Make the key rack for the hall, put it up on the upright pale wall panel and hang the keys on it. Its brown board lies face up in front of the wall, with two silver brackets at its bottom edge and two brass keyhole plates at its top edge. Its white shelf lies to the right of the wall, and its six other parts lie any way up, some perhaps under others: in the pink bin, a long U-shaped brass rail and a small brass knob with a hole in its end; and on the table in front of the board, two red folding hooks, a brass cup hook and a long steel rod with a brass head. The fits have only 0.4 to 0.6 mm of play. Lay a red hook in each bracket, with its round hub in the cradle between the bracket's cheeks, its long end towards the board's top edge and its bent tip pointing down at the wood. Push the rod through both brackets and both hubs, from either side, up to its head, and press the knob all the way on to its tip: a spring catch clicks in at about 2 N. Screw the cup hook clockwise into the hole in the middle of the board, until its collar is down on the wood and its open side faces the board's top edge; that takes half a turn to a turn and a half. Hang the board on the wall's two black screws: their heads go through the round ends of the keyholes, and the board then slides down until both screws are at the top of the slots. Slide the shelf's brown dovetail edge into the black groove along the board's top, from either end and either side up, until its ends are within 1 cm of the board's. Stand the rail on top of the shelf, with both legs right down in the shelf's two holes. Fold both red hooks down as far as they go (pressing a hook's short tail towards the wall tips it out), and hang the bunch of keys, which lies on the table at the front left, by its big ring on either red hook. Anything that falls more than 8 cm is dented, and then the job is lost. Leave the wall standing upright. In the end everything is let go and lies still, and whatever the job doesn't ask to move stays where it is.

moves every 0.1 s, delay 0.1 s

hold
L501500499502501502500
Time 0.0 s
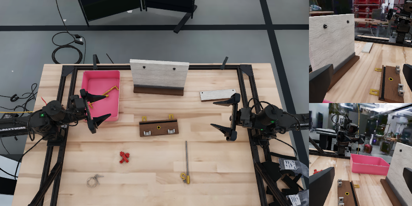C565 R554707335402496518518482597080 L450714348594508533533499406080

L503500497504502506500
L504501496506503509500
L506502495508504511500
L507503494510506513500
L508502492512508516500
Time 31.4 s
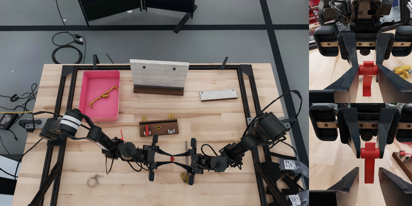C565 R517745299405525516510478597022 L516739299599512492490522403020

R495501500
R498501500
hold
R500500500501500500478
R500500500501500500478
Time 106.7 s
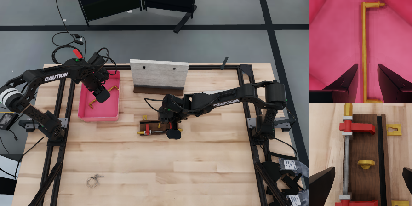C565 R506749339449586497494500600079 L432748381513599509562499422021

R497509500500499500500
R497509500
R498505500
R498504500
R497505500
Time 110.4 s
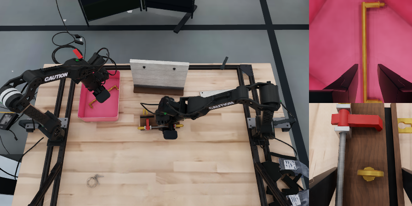C565 R503750344450585515495480598070 L432748381513599509562499422021

R499489512513501500490
R499489513514501500490
R498487513514501501490
R499488513513501501490
R499489512513501501490
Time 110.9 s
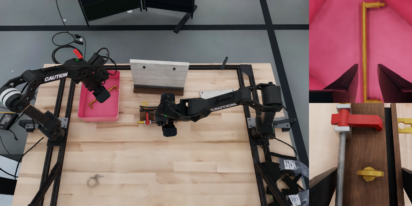C565 R503745350450580534495458591070 L432748381513599509562499422021

R499489512513502501490
R499489512514502501490
R499489512514501501490
R500489513514501500490
R500488513513501500490
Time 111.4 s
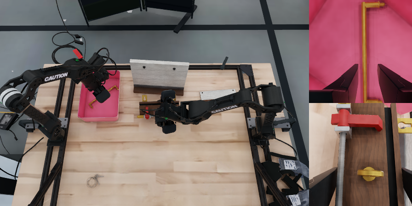C565 R502741356450569552496438579070 L432748381513599509562499422021

R500489512513502500490
R499489512513501501490
R499489512514501501490
R499489512514501501490
R500489513514502500490
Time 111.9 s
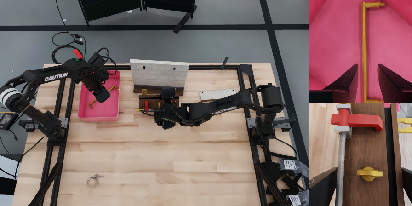C565 R502736362451555567497422562070 L432748381513599509562499422021

R500489512513502501490
R500490512513502500490
R499489512514501500490
R500488512514501500490
R500488512514501501490
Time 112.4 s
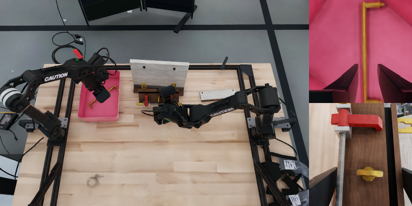C565 R502731368452538579498409542070 L432748381513599509562499422021

R500489512513502501490
R500489512513502501490
R500488512513502500490
R500489512514501500490
R500489512514501500490
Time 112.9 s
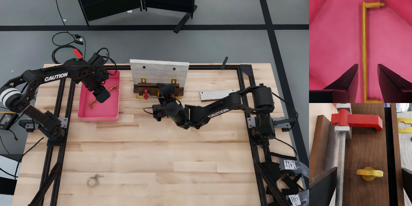C565 R502727374453519586499402521070 L432748381513599509562499422021

R500489512513501501490
R500491511510502501490
R500494508507501500490
R500494507505501500490
R500495506505500501490
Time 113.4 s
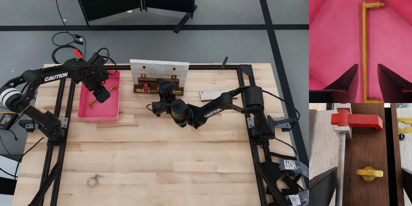C565 R502724379455505589499400505070 L432748381513599509562499422021

R500496505504500501490
R500497505
R500497505
R500496504502500501490
R500496505
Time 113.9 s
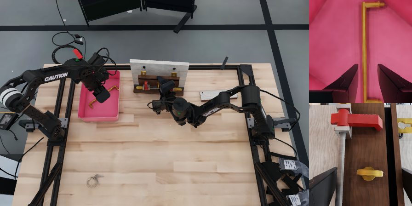C565 R502723381455502589499400502070 L432748381513599509562499422021

R499497504
R500498504
R500498504
R500498504
R500498505
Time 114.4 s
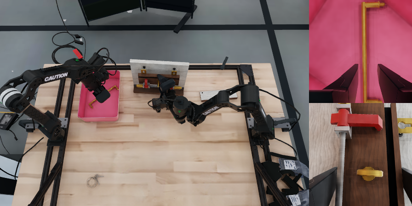C565 R502723383455501589499400500070 L432748381513599509562499422021

R499498505
R499498504
R500499503
R500498501
hold
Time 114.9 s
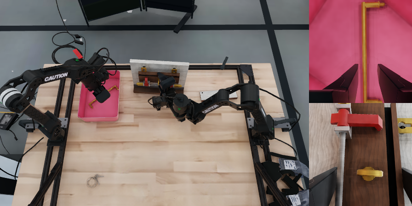C565 R502723385455501589499400501070 L432748381513599509562499422021

R499497500
R499497500
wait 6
R501499501501500500490
R501498502
R500498502
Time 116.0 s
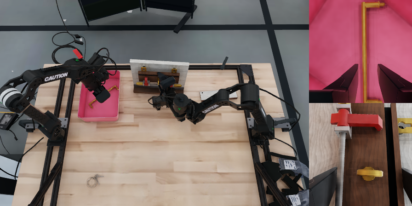C565 R502722386455500589500400500070 L432748381513599509562499422021

R500500502
R500500502
R501500503
R500500504
R501500504
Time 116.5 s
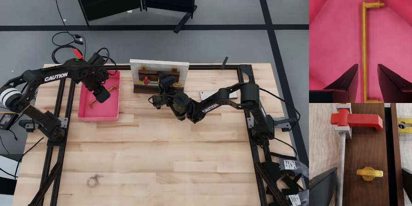C565 R502722387455500589500400500070 L432748381513599509562499422021

R500500504
R501501504
R501500503
R500501502
hold
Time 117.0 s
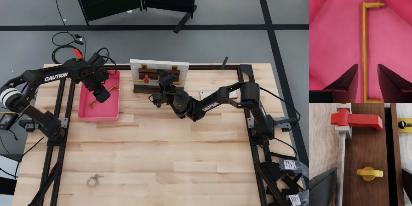C565 R502722388455500589500400500070 L432748381513599509562499422021

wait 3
R500502500
R500503500
R501505500
R501506500
R500504500
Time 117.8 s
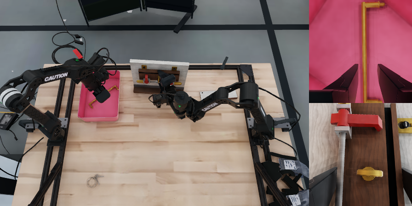C565 R502723388455500589500400500070 L432748381513599509562499422021

R500504500
R500504499
R500503500
R500502499
hold
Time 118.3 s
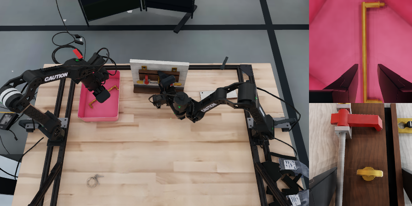C565 R502724388455500589500400500070 L432748381513599509562499422021

hold
hold
R501501500500501500514
R501502500500501500510
R500501499500500500510
hold
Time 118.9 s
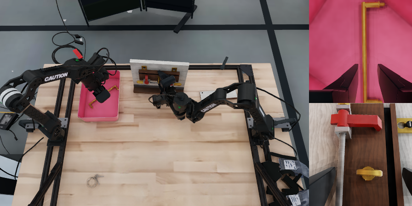C565 R502724388455499589501400500079 L432748381513599509562499422021

hold
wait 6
R501500495
R503501489
R504501485
R504500486
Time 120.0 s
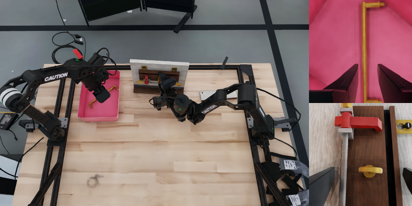C565 R503725385455499589500400499079 L432748381513599509562499422021

R504500487
R505500487499500501500
R505501486
R505501486498500501500
R509502490495500504487
